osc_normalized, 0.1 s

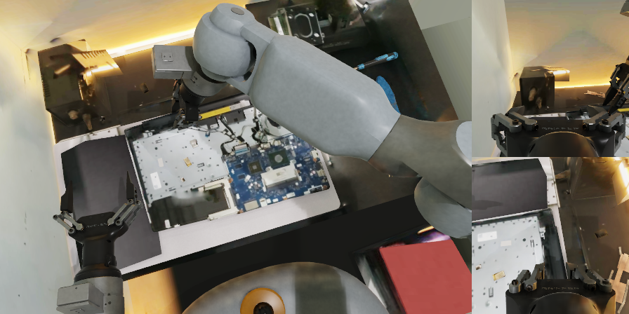R 632 50 27, 6 40 -92, 98 -17 -1, 34. L 538 207 106, 95 -13 -27, -14 -99 -2, 102. Camera 346 3 749, 22 -7 -97, -31 -95 -1

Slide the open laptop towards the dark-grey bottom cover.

[-0.001, -0.002, -0.002, -0.004, 0.000, 0.002, 1.00, 0.000, 0.000, 0.000, 0.000, 0.000, 0.000, -1.00]
